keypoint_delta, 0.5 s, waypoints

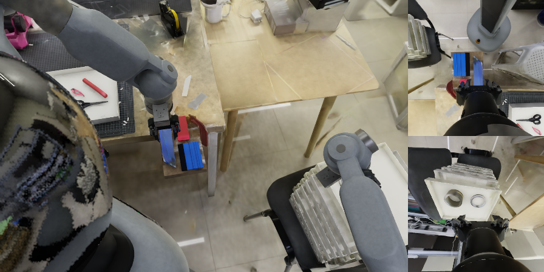R 464 851 394, 51 82 26, -44 0 90, 101. L -122 893 528, 0 100 -1, -99 0 -17, 49. Camera 950, 0 86 52, 100 0 0

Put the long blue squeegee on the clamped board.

R501500499500501497496499505 L502427499503499502494500500
